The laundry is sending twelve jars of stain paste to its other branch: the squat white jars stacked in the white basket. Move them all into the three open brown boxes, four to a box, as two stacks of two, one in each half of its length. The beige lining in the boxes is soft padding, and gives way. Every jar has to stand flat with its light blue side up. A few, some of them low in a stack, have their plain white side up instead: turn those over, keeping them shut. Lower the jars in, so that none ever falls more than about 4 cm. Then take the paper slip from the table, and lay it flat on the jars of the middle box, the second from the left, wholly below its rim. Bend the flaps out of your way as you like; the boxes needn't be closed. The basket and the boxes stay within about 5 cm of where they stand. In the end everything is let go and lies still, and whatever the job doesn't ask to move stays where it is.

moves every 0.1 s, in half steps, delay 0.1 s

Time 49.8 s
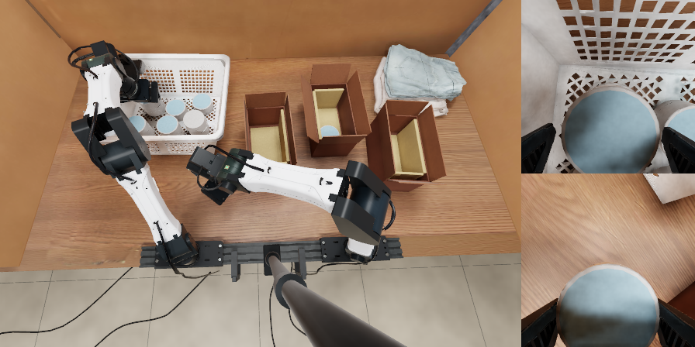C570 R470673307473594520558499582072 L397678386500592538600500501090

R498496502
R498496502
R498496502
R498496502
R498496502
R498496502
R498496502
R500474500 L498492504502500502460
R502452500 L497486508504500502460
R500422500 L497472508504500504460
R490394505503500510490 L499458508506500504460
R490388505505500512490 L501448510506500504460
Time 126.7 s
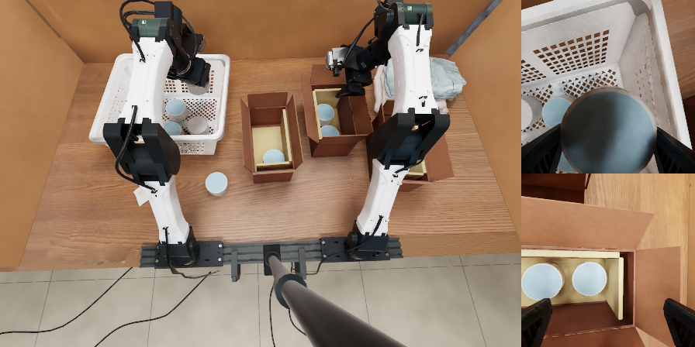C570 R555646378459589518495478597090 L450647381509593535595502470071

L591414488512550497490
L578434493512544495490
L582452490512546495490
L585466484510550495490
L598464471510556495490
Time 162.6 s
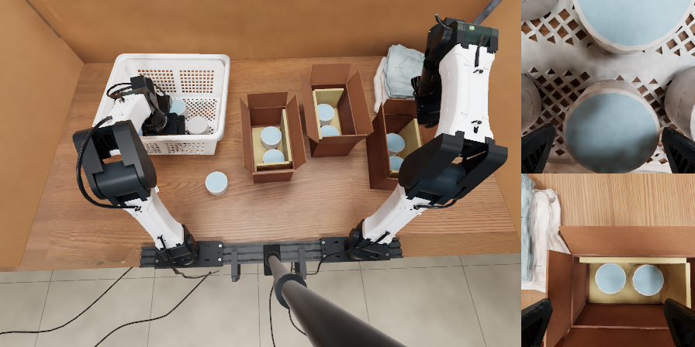C570 R613641347543590499494502400090 L419688357498598521600500508090

R489524493490500501500
R489528489488500501500
R489528489488500501500
R489526491490500501500
R489524493492500501500
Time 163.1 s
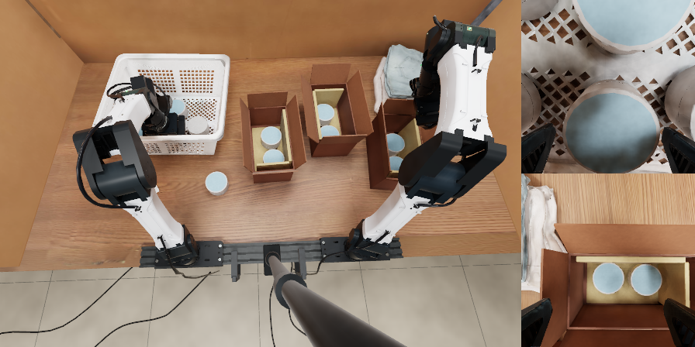C570 R613643346543590498494500400090 L419688357498598521600500507090

R491522493492500501500
R489522491492500501500
R489520493492500501500
R489520491492500501500
R489518493492500501500
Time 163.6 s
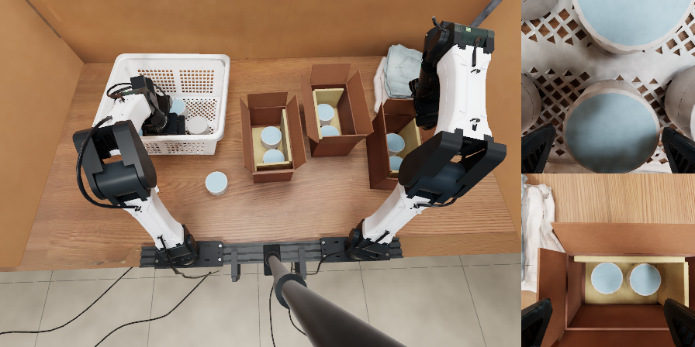C570 R613643346542591497494500400090 L419688357498598521600500507090

R489518493492500501500
R492518495492500501500
R492518495494500498500
R492518497
R492516495494500500500
R489516493494500500500
R489516493494500500500
R489516493494500500500
R489516493494500500500
R489516493494500500500 L497486508504500502460
R492512495 L495472516508500503460
R496506496 L493444519512500503460
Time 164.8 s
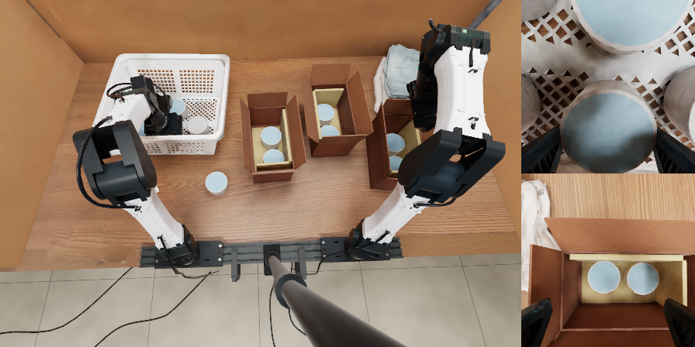C570 R612645345542591495494497400090 L419688357499598521600500507071

L492418523514498505460
L493382519516500505460
L495352516521500507490
L505326514523504506490
L503354520525504508490
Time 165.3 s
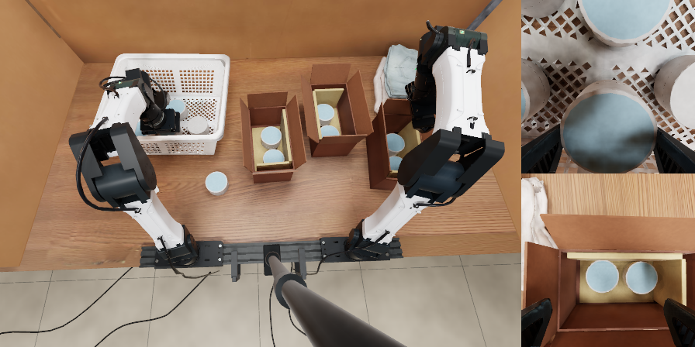C570 R612646345542591494494496400090 L420679355500598518600499507071

L514352521525508508490
L537356515514518505490
L560344520514528505490
L576342533521538507490
L586358526518542505490
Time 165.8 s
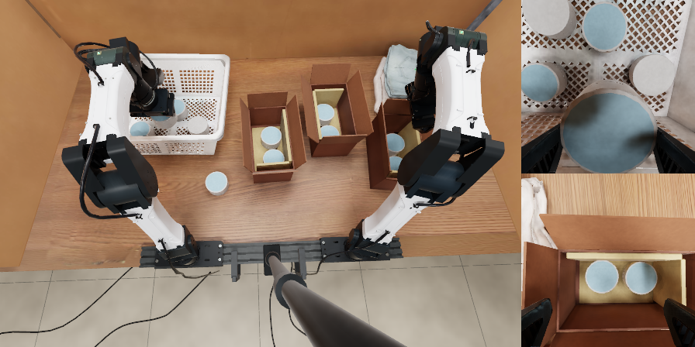C570 R612646345542590494494496400090 L426651356500598522600501497071

L591382518516546503490
L593402515514548503490
L597432507510550501490
L596452503510550501490
L568470501508536501490
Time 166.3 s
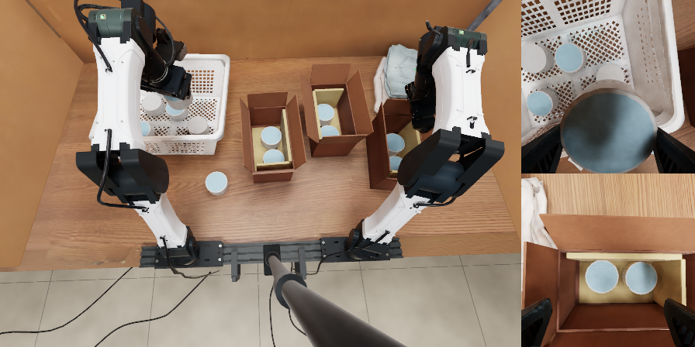C570 R612646345542590494494496400090 L444635358506597525595502468071

L568478495506534502490
L574480491506538502490
L591478484508546501490
L597476479508548499490
L594472473510548499490
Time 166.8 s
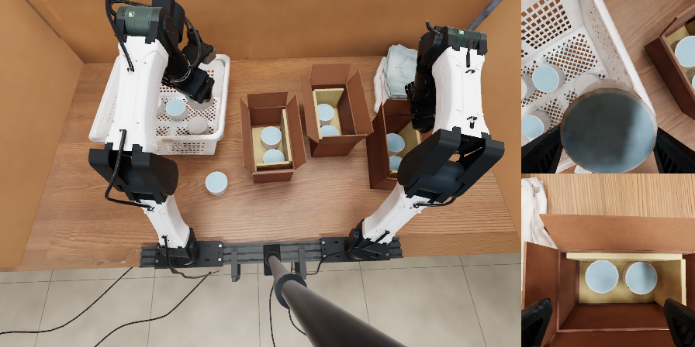C570 R612646345542590494494496400090 L458635357511597523585503448071

L592470467510548499490
L589466460510550499490
L589464454512550497490
L587460448512550497490
L584458442514550497490
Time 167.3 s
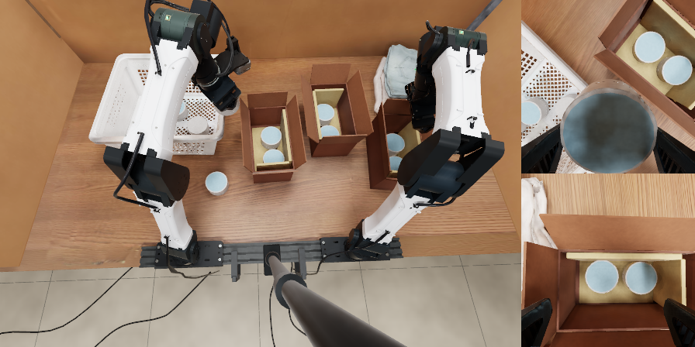C570 R612646345542590494494496400090 L476635353517597520565504424071

L582458436514550495490
L577458430512550495490
L575464431508550495490
L573470431506550498490
L567484433502548498490
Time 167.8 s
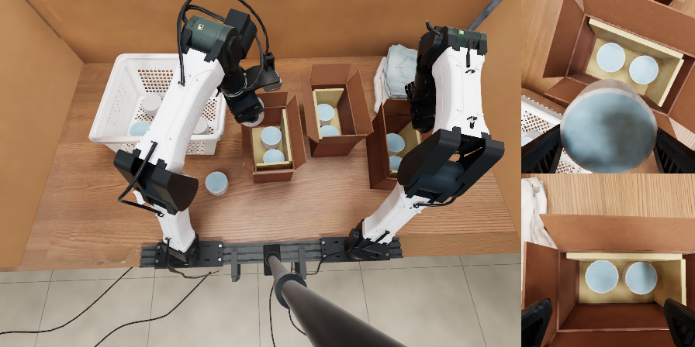C570 R612646345542590494494496400090 L493634344522596514538505408071

L558494442502542498490
L543498453500534498490
L533506462500526500490
L530506472500520498490
L528508474498518500490
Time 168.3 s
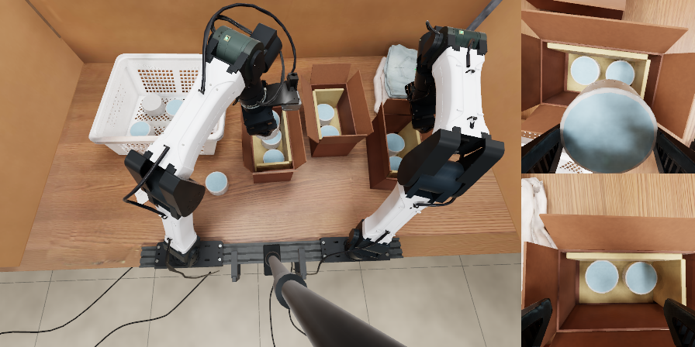C570 R612646345542590494494496400090 L503636336523597507517503401071

L525504478500516498490
L523506482498514498490
L519508485498510498490
L519508489498508500490
L519510491496508500490
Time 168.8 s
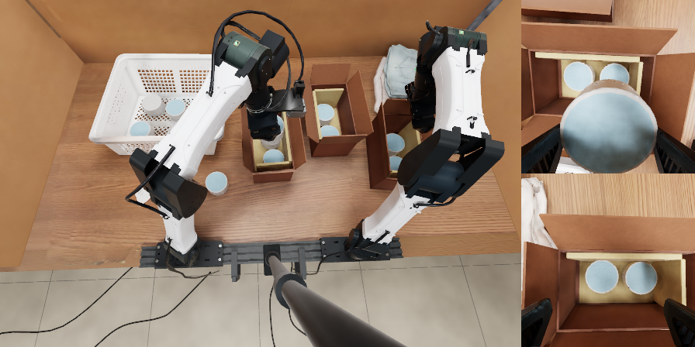C570 R612646345542590494494496400090 L505639334523597504511502401071

L520512493496506500490
L518508495498506500490
L516496493
L513490491502506496490
L512488493504504496490
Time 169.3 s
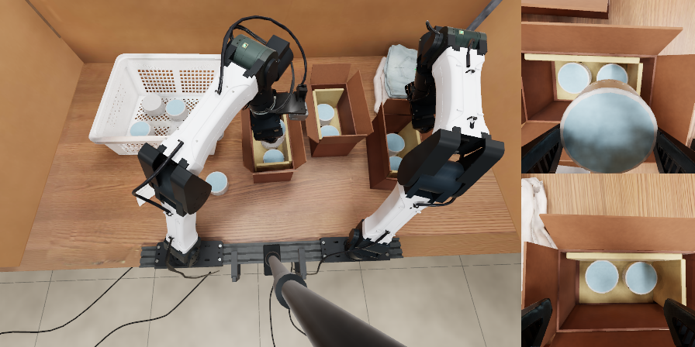C570 R612646345542590494494496400090 L507642335521598501509499400072

L511488491504504496490
L511488491502504496490
L511488491
L511488491
L511488491502504496490
L511488491
L511488491
L511488491
L511488491
L511488491502504496490
L509488491
L508488493
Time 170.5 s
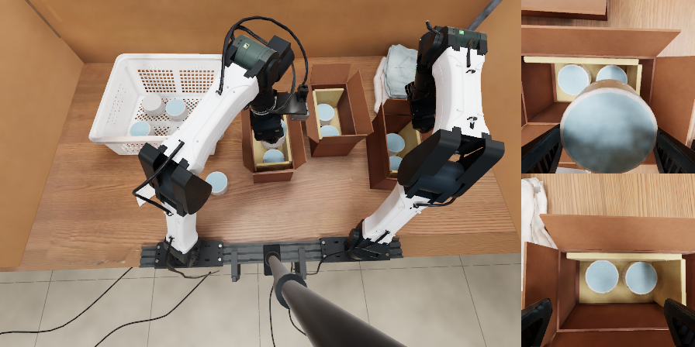C570 R612646345542590494494496400090 L507642334521598501508499400072

L504488498
L502488498
L502488498
L502508500
L502528500
L500554494
L493564484500500502490
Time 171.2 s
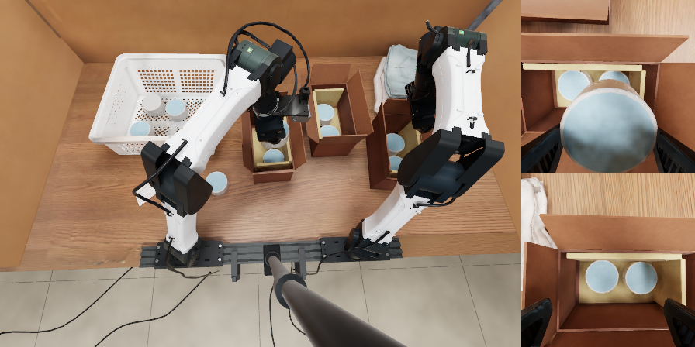C570 R612646345542590494494496400090 L509649336522598500508498400072

L491558483
L491554483
L489554487
L489550487
L489530489
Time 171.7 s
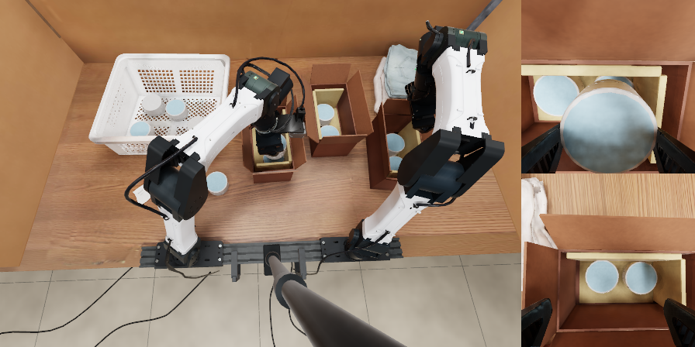C570 R612646345542590494494496400090 L509667334521598499507498400072

L493518490
L498514494506498498490
L497516492
L495506492
L498502494
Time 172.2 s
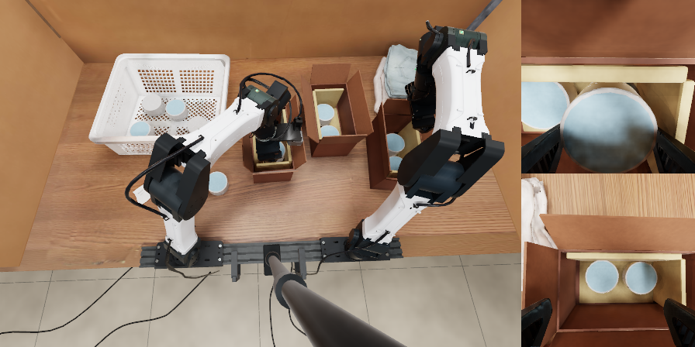C570 R612646345542590494494496400090 L509673334521598499507498400071

L500504496
L500508494
L499510492
L500506494
L500508494
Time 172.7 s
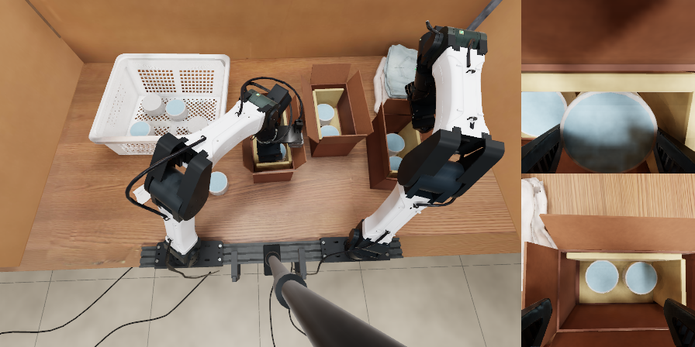C570 R612646345542590494494496400090 L510676334522598501506499400071

L500512494
L498512494
L493510492
L494508494
L494508494
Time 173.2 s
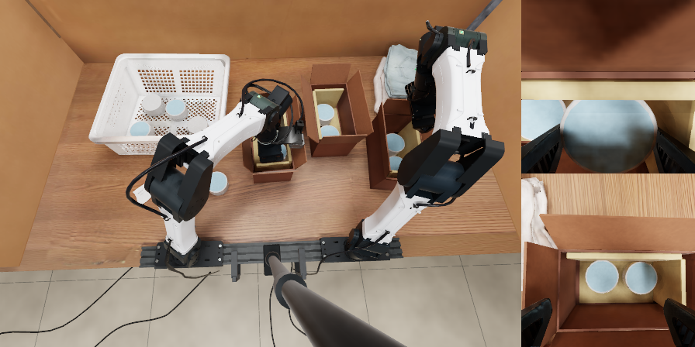C570 R612646345542590494494496400090 L511676334523597501506500400071

L494506494
L494506494
L494506494
L494506494
L494506494
L496504496
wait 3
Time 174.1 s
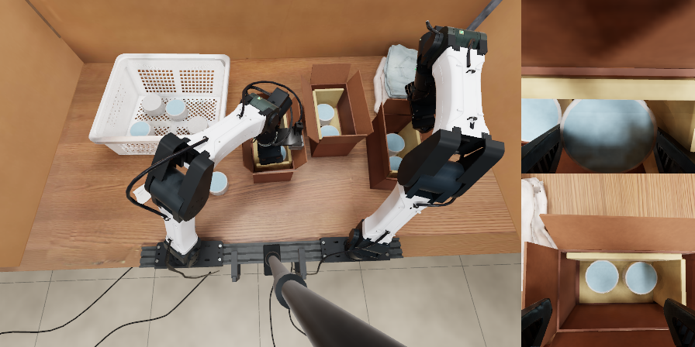C570 R612646345542590494494496400090 L510678333522598500508499400071

hold
L498496500
L498496500
L498496500
L498496500
L498496500
L498496500
L502482506504500498515
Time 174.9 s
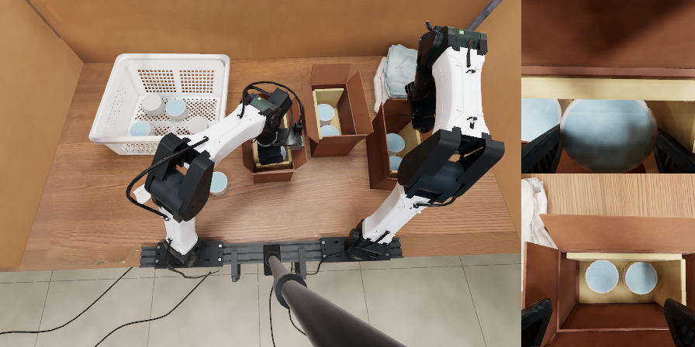C570 R612646345542590494494496400090 L510678333522598501508499400071

L507468512508500493515
L505440514512500493513
L503412516513500491500
L499380516513500491500
L497360516513500491500
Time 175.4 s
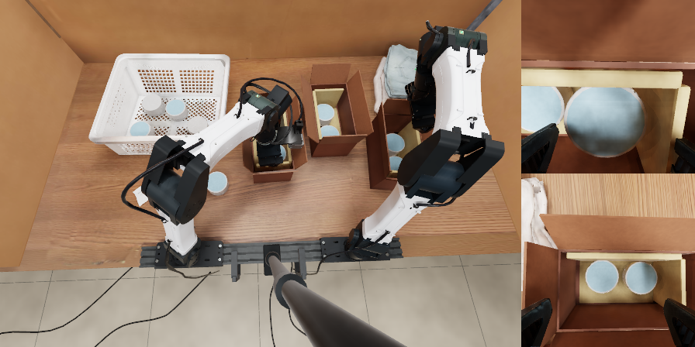C570 R612646345542590494494496400090 L510670332522597502508500400085

L497352516512500493500
L499350514510502493500
L497360518510500493500
L495378520510498493500
L485430539506486496500
